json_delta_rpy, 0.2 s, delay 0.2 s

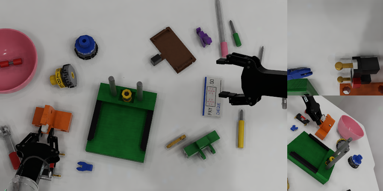R 393 -173 175, 35 77 -53, 80 4 60, 62. L 349 196 39, 84 -22 -50, 25 97 0, 18. Camera 102 9 1035, 30 -3 -95, -9 -100 0

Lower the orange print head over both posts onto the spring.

{"left": {"position": {"x": -0.7, "y": -0.4, "z": 9.9}, "rotation": {"roll": 0.1, "pitch": 0.1, "yaw": -0.2}, "grip": 0.00}}
